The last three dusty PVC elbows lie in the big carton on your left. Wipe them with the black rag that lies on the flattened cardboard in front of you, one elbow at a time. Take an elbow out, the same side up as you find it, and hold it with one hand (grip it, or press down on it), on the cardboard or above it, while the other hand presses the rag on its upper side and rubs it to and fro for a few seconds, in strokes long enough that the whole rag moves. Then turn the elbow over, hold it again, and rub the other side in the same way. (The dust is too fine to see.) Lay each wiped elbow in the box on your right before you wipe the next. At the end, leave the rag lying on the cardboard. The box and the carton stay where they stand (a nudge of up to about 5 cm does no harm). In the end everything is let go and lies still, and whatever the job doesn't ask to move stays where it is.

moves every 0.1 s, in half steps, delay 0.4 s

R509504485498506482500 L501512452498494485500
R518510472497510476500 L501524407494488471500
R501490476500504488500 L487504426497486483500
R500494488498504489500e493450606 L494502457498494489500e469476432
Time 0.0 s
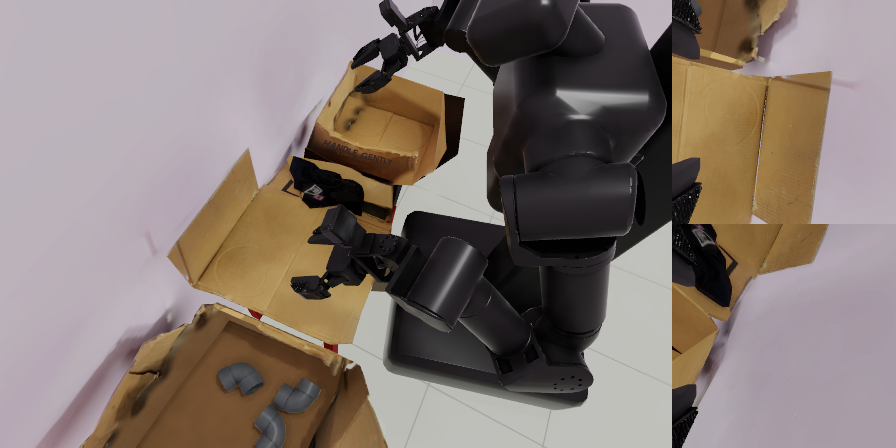C559 R506676469419558494491498600083e624662448 L478677333423558527532498595083e589666288

R508498483497510473500e467418662 L496510429496490482500e458466422
R524494485498520459500e469358718 L501526400493486469500
R539482471495526447500e456310742 L496528380492484465500
R556474465491536433500e436272752 L495528383494484464500e466392370
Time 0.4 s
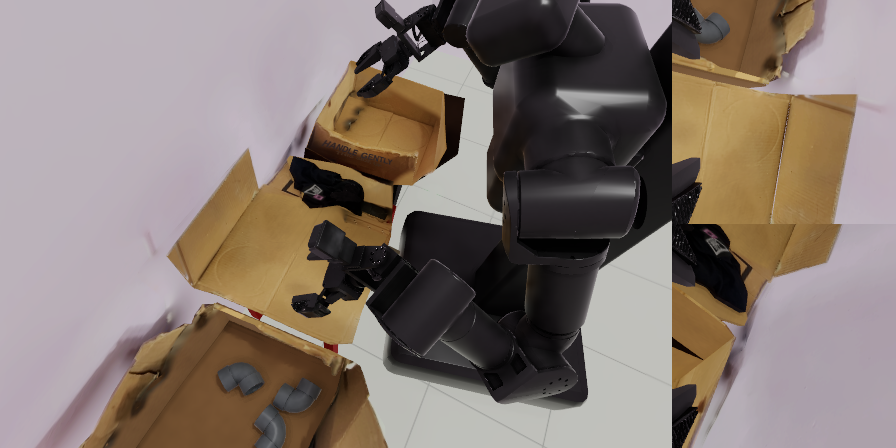C559 R508678464426567495494501600083e619663452 L478680323430568522527497596083e581665285

R579478467489546418500e409238748 L500530382493484462500e471380381
R601492477489558399500e383208731 L506534381490484461500
R620516496490568381500e355222687 L504534382491484463500
R637540523498576369500e345300625 L503532385491484463500
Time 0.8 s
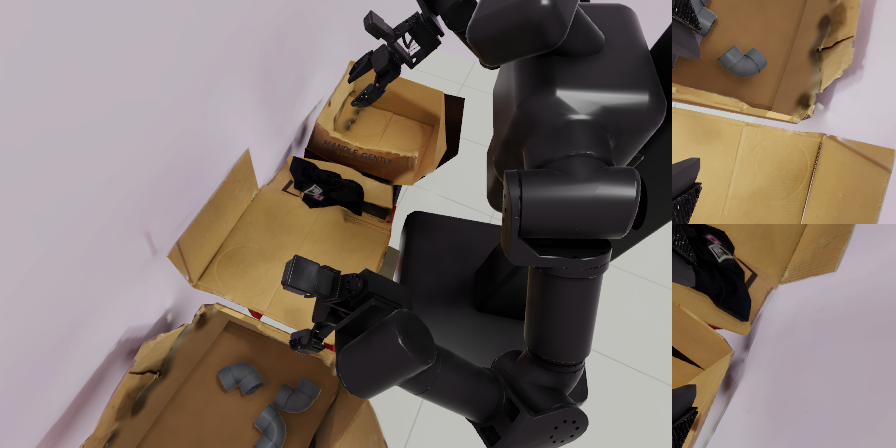C559 R503680458428570494491499600083e617655466 L478685304444582513517496598083e573654266

R642550543507576364500e349344583 L501518431493492478500e471424464
R639548552513568367500e359356557 L501504478497498495500e493456481
R614536561518550397500e405390536 L505504497
R584520563519536429500e444420523
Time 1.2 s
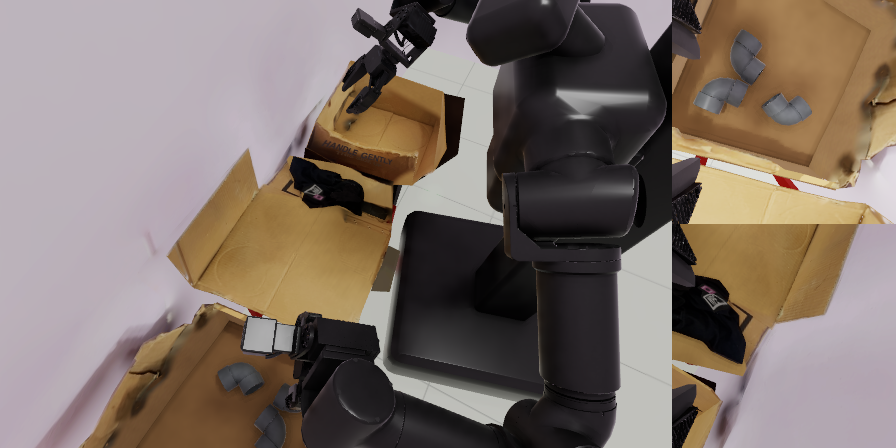C559 R503674440441580486494513599083e604633489 L479692277470595502503499600083e565633249

R548508550514522463500e477454512
R509502518505506492500
hold
hold
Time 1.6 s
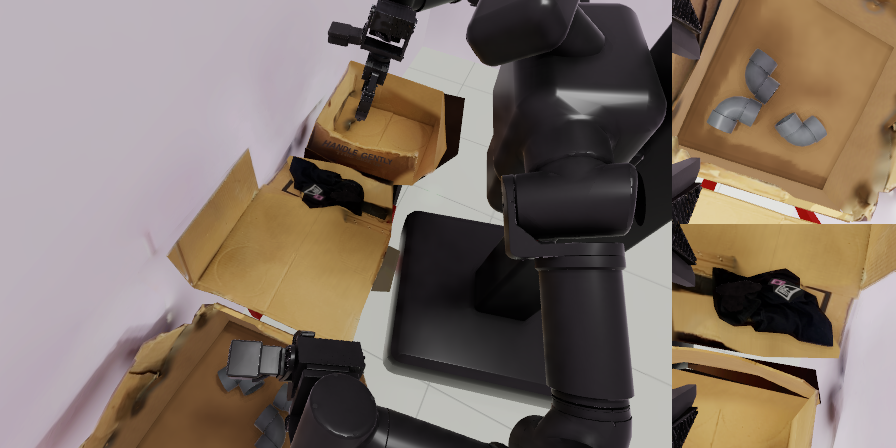C559 R516679442483599497522507597083e589620497 L479693274472596501503500600083e563626245

L470518509491534501500
L442538517480570503500
L430540513475582506500
L425542519476586510500e437432497
L425550519474592511500e450438496
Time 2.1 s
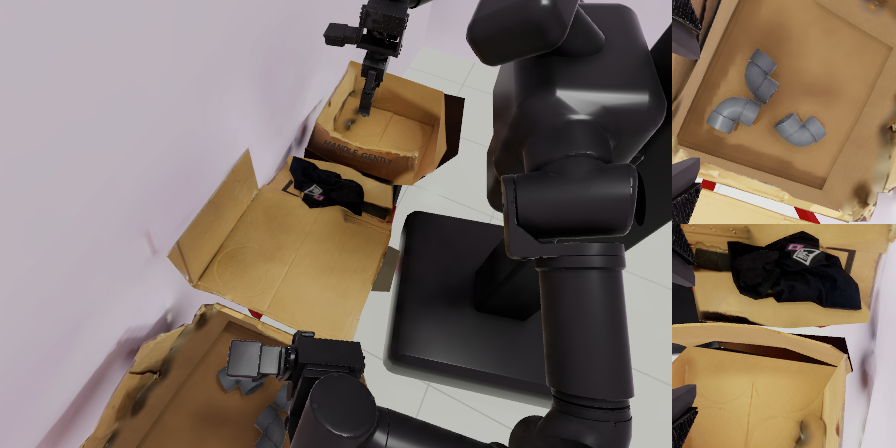C559 R520680446493600502528500596083e586615498 L477695276472596502512501599083e559624245

L430560516472596513500e466468502
L450584515479578508500e479512511
L464602513484558505500
L486620508491528501500
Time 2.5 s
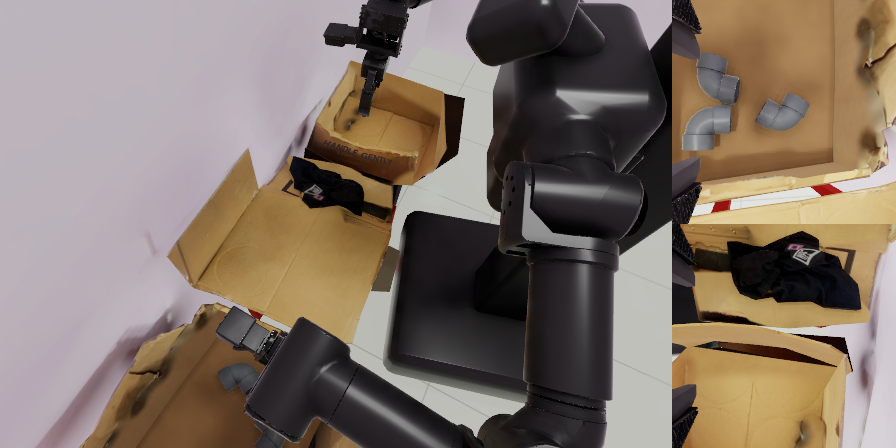C559 R520680446493600502528500596083e586615498 L463702279467594504555516582083e549620246

L499620506499506498500
L497614502
L497614502
L500568504
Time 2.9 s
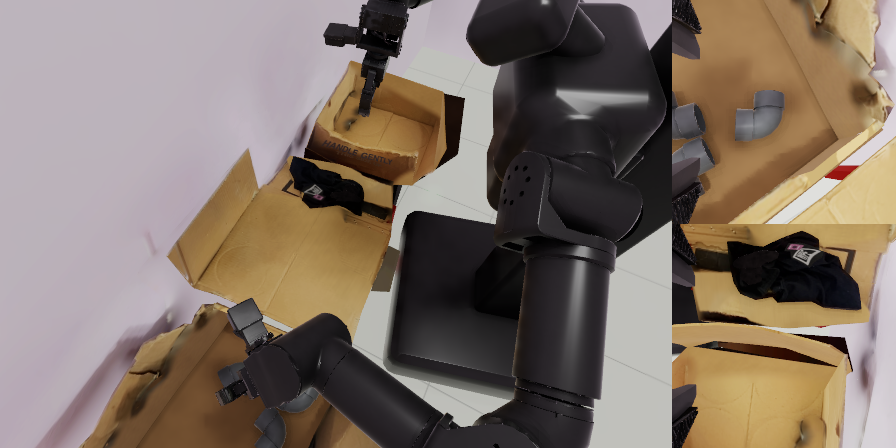C559 R520680446493600502528500596083e586615498 L455717281464593508579526555083e545622249

L502522503
L494498499
hold
hold
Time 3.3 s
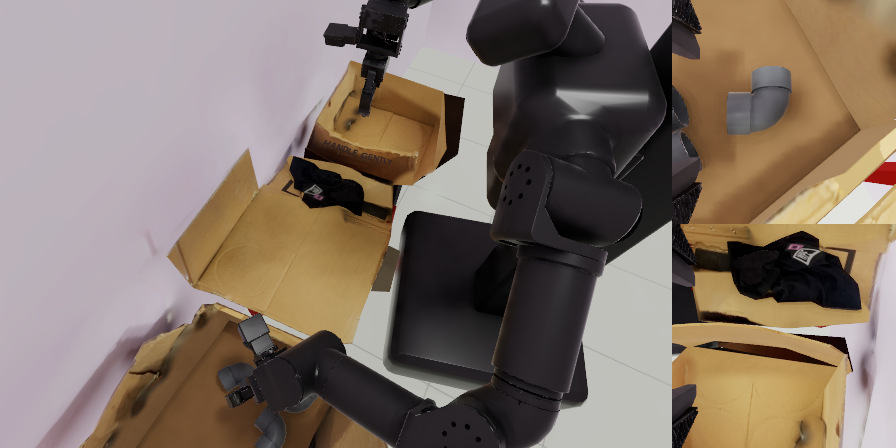C559 R520680446493600502528500596083e586615498 L455740282465593508580525554083e544634255

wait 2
L488534503
L475568506
L476588510
L473586510
L475568506
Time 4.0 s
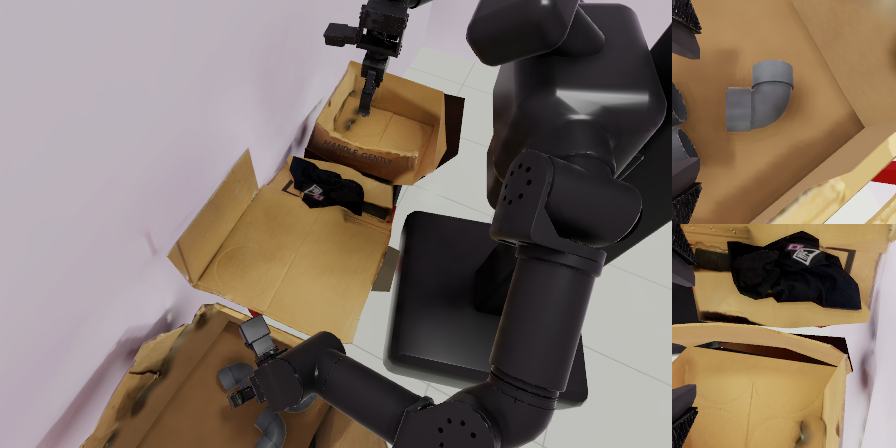C559 R520680446493600502528500596083e586615498 L452741281464593508580527554083e542637259

L483552506
L489526502499500498471
L498510501499500498471
L497502499498500501460
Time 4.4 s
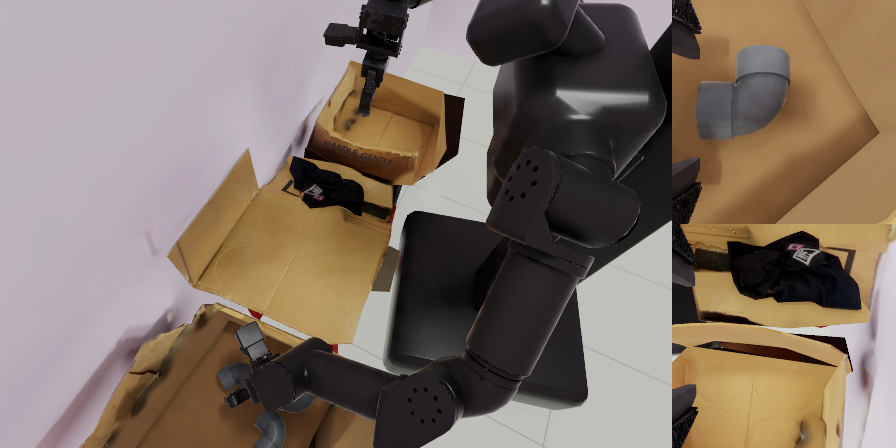C559 R520680446493600502528500596083e586615498 L448757283464593508580526554083e538645268

L500502500500500500460
L503502501500500500460
L503502501500500500460
L506478499500500500460
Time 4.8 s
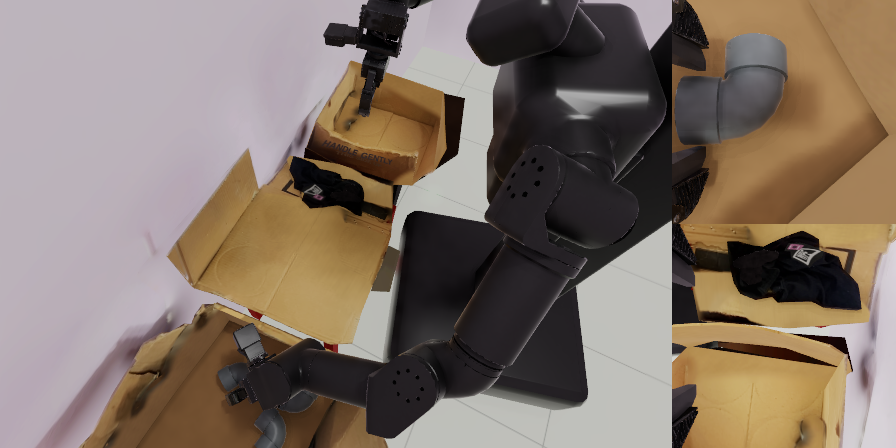C559 R520680446493600502528500596083e586615498 L445761283465593508580526554057e534648274

L509454499
L507426493
L510414494
L511408495
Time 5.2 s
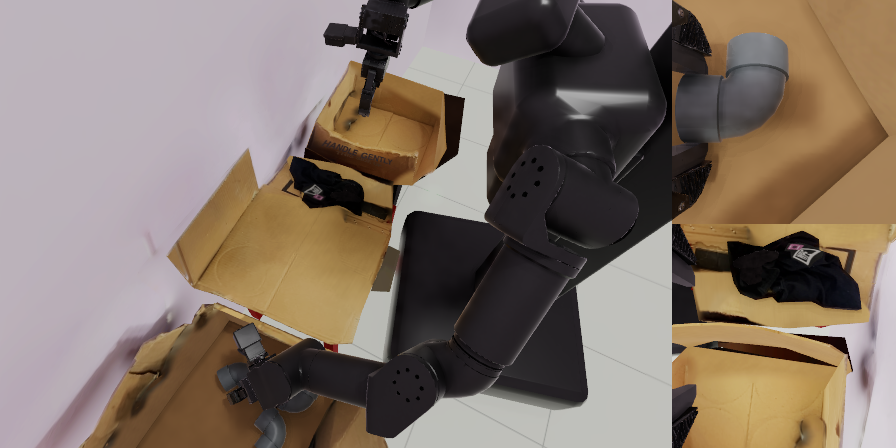C559 R520680446493600502528500596083e586615498 L446761283465593508580526554057e535647273

L511408495
L505446497
L501482497
L504502500
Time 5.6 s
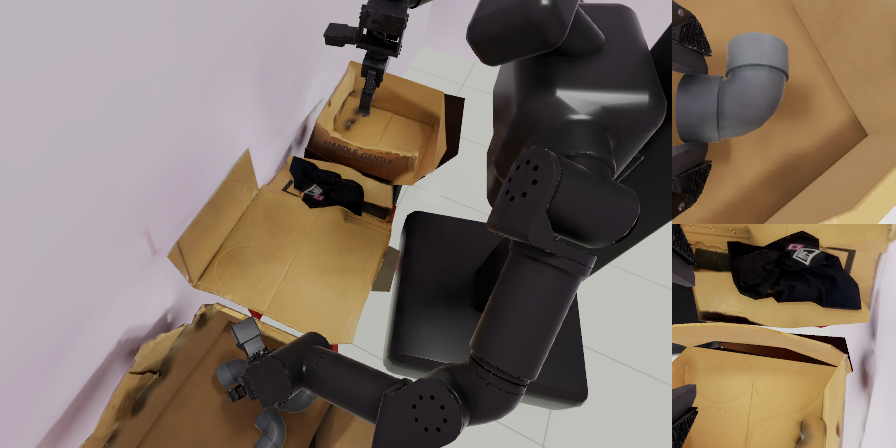C559 R520680446493600502528500596083e586615498 L449744283465593508580526554057e539640263

hold
hold
hold
L511450517
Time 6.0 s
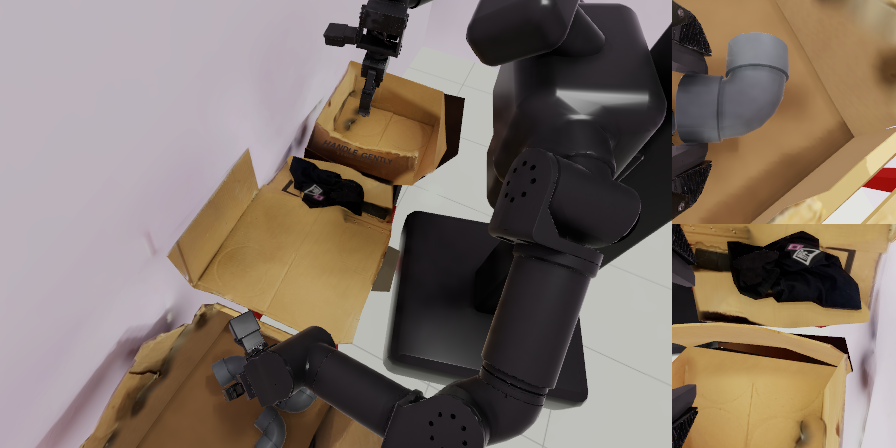C559 R520680446493600502528500596083e586615498 L449737283465593508580526554057e541635257

L520402535500498500490
L515374547
Re496480505 L519376545501498502490
Re494476506 L527400559504496502490
L529420574508496505490
L550462599515498505490
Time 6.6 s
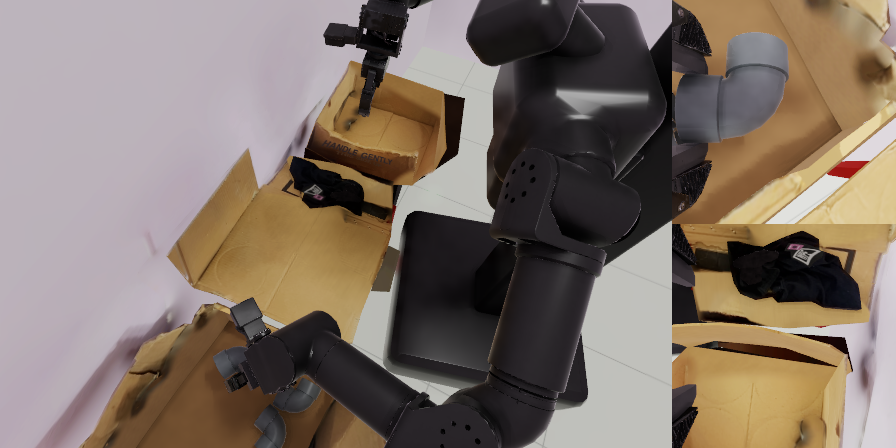C559 R520680446493600502528500596083e586615498 L453722288465593507580525555057e542631254

L559490614520496506490
L572512623521496503490
Re495478503 L570514624522496505490
Re495476503 L572514627524496504490
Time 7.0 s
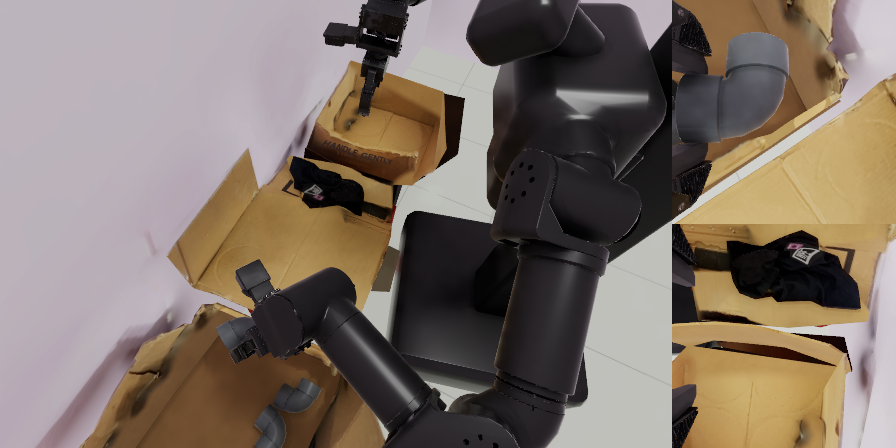C559 R520680446493600502528500596083e586612499 L459707300463592509577525558057e543629253

L573516624522494501490
L571514625522496501490e539564558
L571512628522496501490e537550552
L570522619512494497490
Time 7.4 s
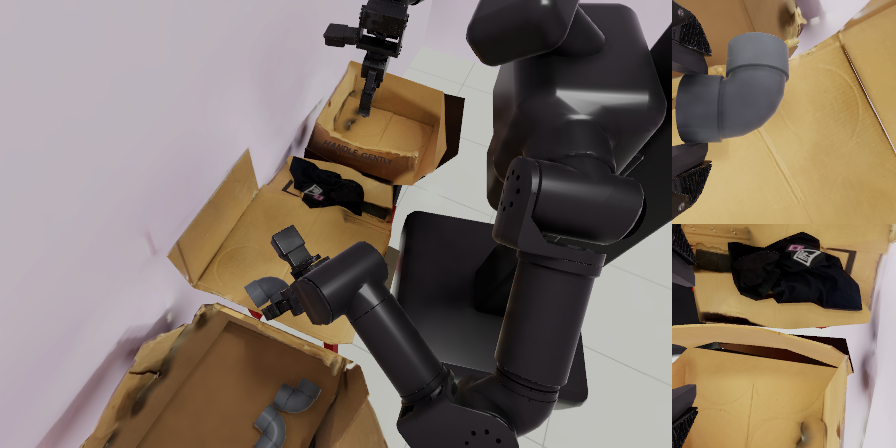C559 R520680446493600502528500596083e586611499 L473709327458588522574519564057e551646262

L570530619507494496490
Re497484502 L563540612493490493490
Re495482503 L559554598479486489490
L555560600472486485490
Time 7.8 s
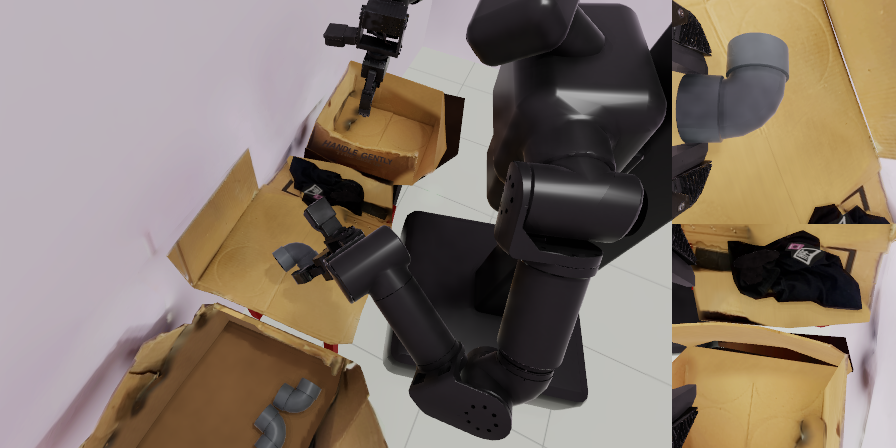C559 R520680446493600502528500596083e585610499 L485711348455585530571513569057e558658274

L555568600463484483490e482520664
L549564585469486484490e485508634
L541552573478492488490e486498594
L517536532490496495490
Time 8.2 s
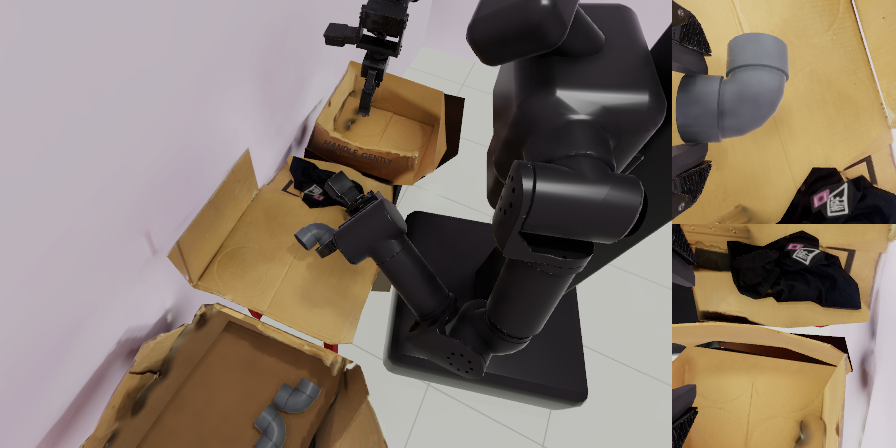C559 R520680446493600502528500596083e585608499 L497721368457589515564518575057e561669300

L502524511
L496512498498500501514
Re496486500 L499502498498500501505e469494477
R475526471502510499493e460512492 L499500498500500500521e464492473
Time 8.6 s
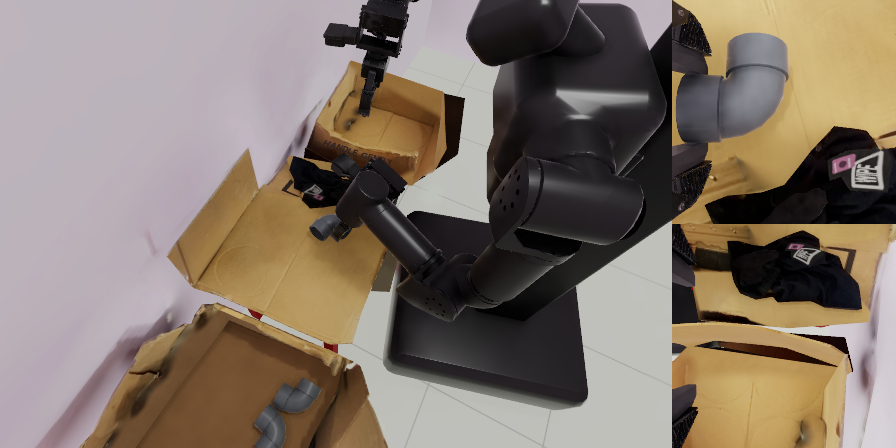C559 R520680446493600502528500596083e585607499 L505732381464593497560525576057e558671318

R450552446504518500493 L495502496498502501517
R444568429502520499486 L497496502521504518514
R444570433502520499489 L499490506541508536507e524490360
R444570433503520498486 L507490493545510542500e533474331
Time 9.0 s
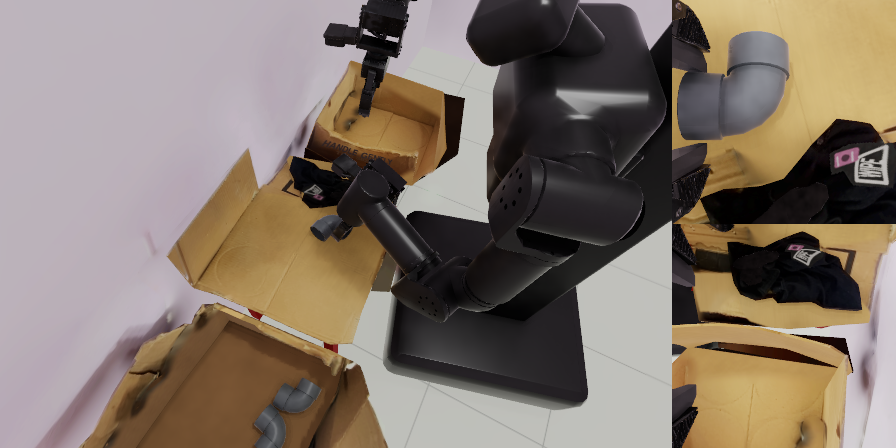C559 R517681445493600503532500595082e581609498 L504734381464593497560525576065e556670313

R445568435502522496490e417538446 L515492498547514541500
R445568435503522498487e418528440 L521496496547514541500
R437566440506520501490 L525500491547512541500
R439568437504520500486 L532506487548512539500
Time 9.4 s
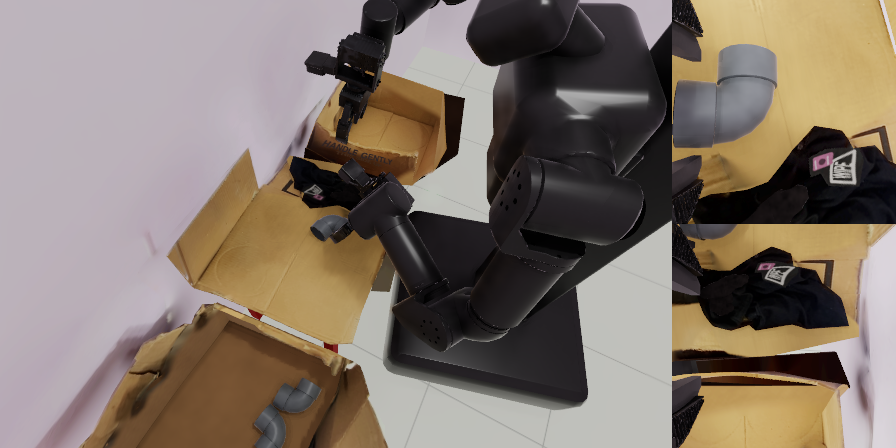C559 R506693432492600505543499590069e567619492 L501732382449584515557520579080e557668299

R441568440504522500490 L527510483544510536500
R467542469503512498493e453500454 L524512485528506522500
R464542468503512498490e452492450 L522512486529508524500
R439552458508518502492 L509498492538508531500
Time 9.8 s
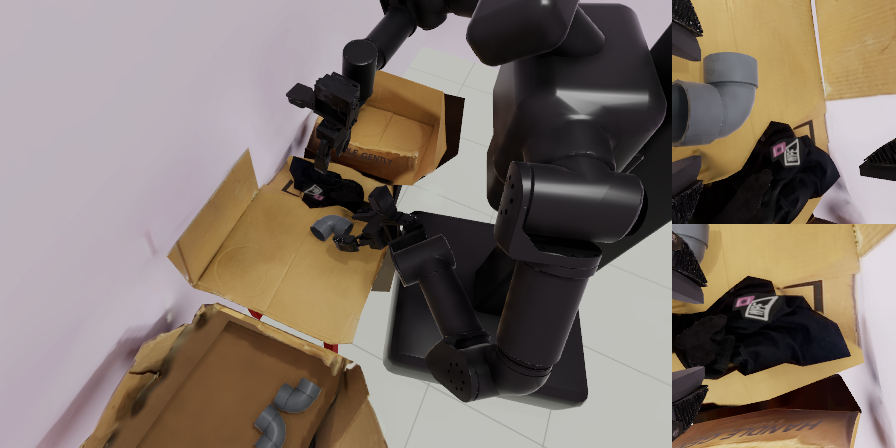C559 R492708416494600508559497581054e551627477 L502728383427547549559509580080e567662277

R462538465506512501494 L514510484528506522500
R488516500 L508508490511502510500
R496504512e493486504 L497500495
R498502508e492486503 L492496495
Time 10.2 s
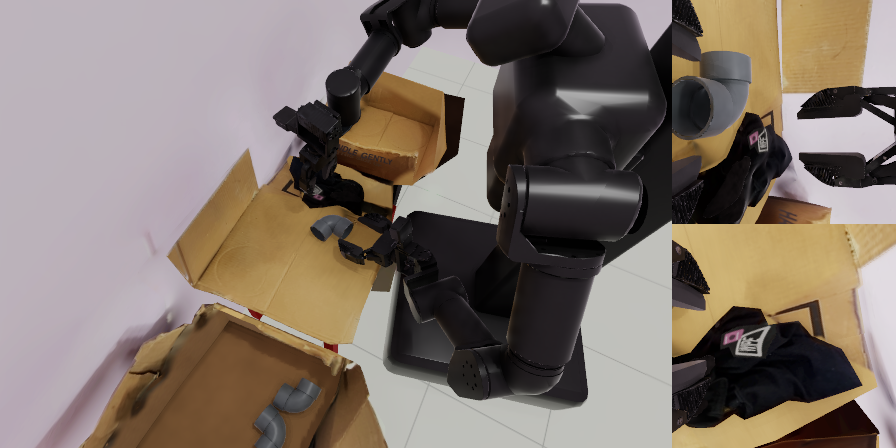C559 R485716407496600509566496575044e542631467 L505727382423521561562502578080e572663278

R494498509 L494496494
R495498503 L494496494
L494498494
L497498495
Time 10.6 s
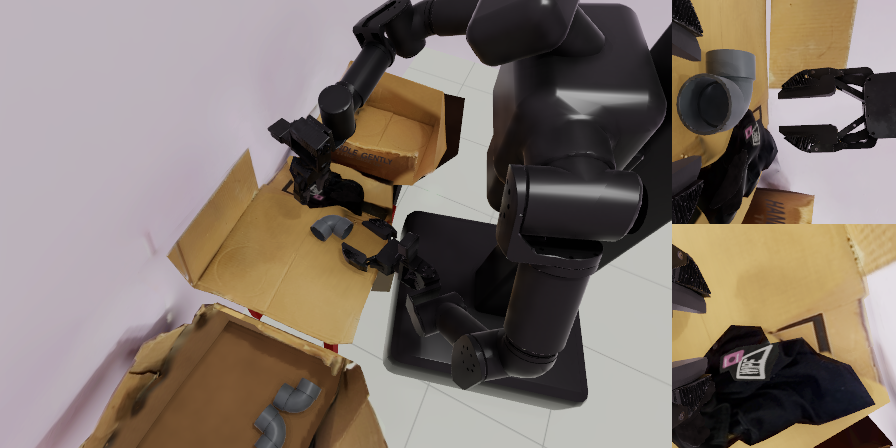C559 R483720404497599511569494572041e538632460 L507729381423511564564501577080e573666285

hold
hold
hold
hold
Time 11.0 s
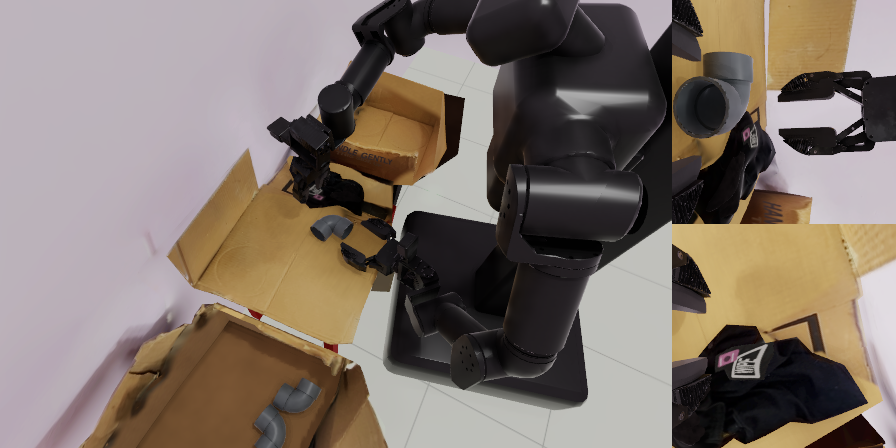C559 R482719404496599511569495572041e538631460 L506728381423510563564501577080e573666285

R487538510500504500500 L487502510
R473576521500508500500 L475506520
R485580526501506497500 L474506523500502500484
R496560517501504497500 L480508517500502500484
R499538506 L490506506499500498460
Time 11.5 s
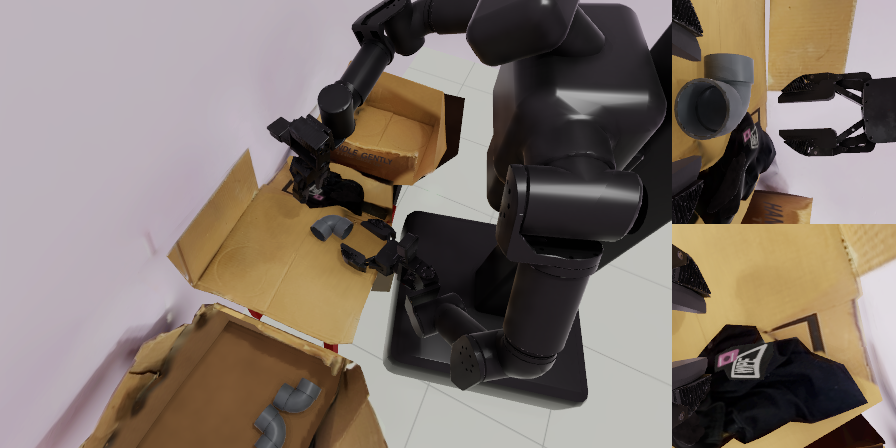C559 R480721405495599511570496572041e538632459 L506729381423510563564501577080e572667286

R503528501 L498502504500500500462
R504516500502500499485 L501502502500500500460
R506508501500500500485 L500502500500500500460
R506504499500500500475 L501502502500500500460
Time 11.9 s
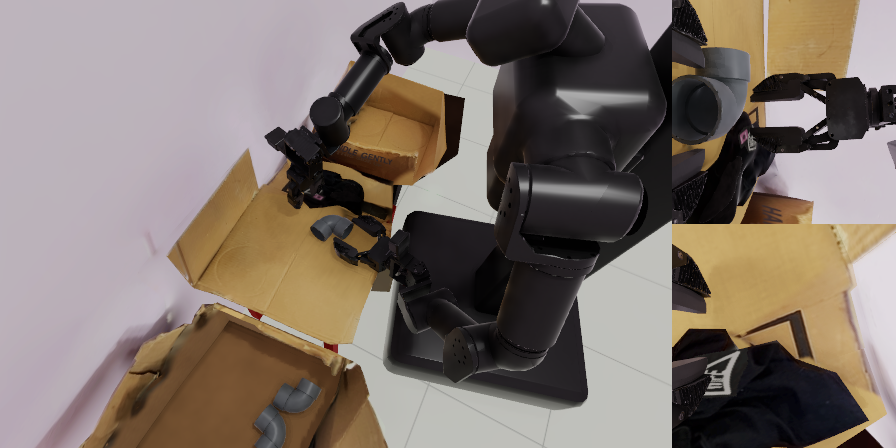C559 R477734408496599511572495569041e537635456 L502729384424510564564500577061e570668289

R505502497500500500481e496492500 L501502502500500500460
R504502495500500500474e493490500
R506504499502498499480
R511506503501498497488
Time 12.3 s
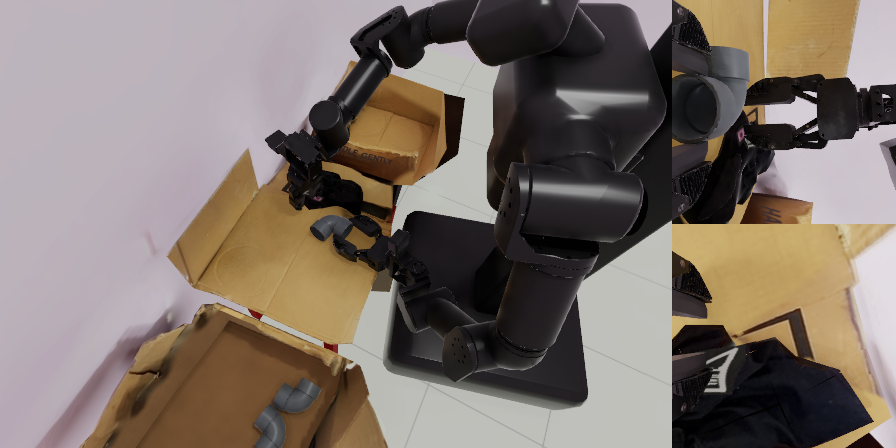C559 R477735408496599511572495569029e537635454 L502729384424510564564500577058e570668289

R509506504501500497492
R514488508497500502492
R516468511492500505491
R517452513489498509491
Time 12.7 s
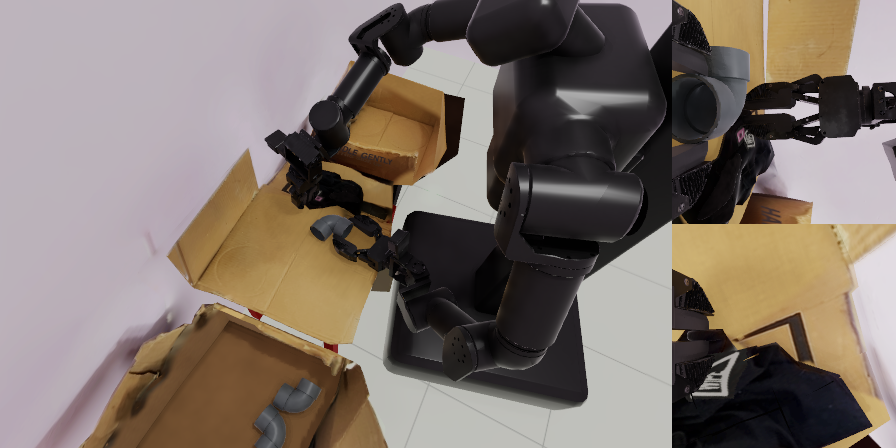C559 R477734408495599511572496569009e536634455 L502729385424510564564500577058e570668289

R516446511489498512492
R523444518487500510492
R527442524486500511491
R515462512491498508492
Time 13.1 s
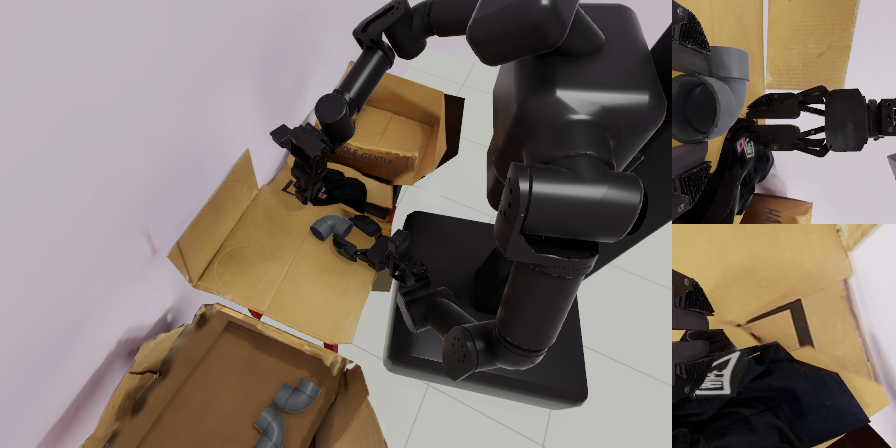C559 R480730411493599507572500569009e541632463 L502729385424510564564500577058e570668289

R502484499
R496494493
R495494496
R495494496
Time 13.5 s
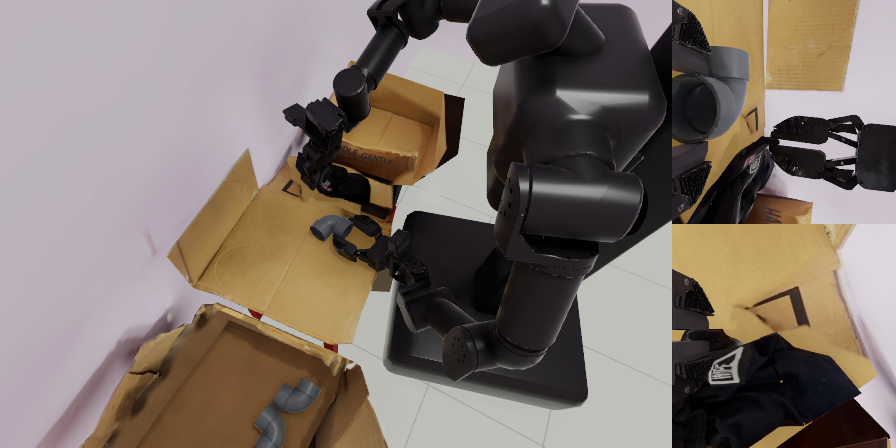C559 R485721416487599500572509568009e547629474 L502729385424510564564500577058e570668289

R495494496
R493496497
R494496499
R497498499
